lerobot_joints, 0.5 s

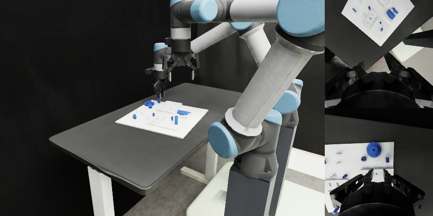R joints -174 -58 89 -121 -90 0, 648 -51 76, 0 0 -100, 9 -100 0, 32. L joints -203 -116 117 -89 -90 19, 326 254 288, -4 1 -100, -67 -74 2, 85. Camera -154 1055 527, 54 -76 -37, -81 -58 0
{"right_j1.pos": -174.3, "right_j2.pos": -57.8, "right_j3.pos": 88.5, "right_j4.pos": -121.0, "right_j5.pos": -90.1, "right_j6.pos": 0.4, "right_grip.pos": 38, "left_j1.pos": -203.2, "left_j2.pos": -115.6, "left_j3.pos": 117.0, "left_j4.pos": -89.0, "left_j5.pos": -90.4, "left_j6.pos": 18.8, "left_grip.pos": 100}

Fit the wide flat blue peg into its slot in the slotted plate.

{"right_j1.pos": -175.9, "right_j2.pos": -55.5, "right_j3.pos": 85.5, "right_j4.pos": -120.0, "right_j5.pos": -90.2, "right_j6.pos": -4.6, "right_grip.pos": 38, "left_j1.pos": -203.2, "left_j2.pos": -115.6, "left_j3.pos": 117.0, "left_j4.pos": -89.0, "left_j5.pos": -90.4, "left_j6.pos": 18.8, "left_grip.pos": 100}
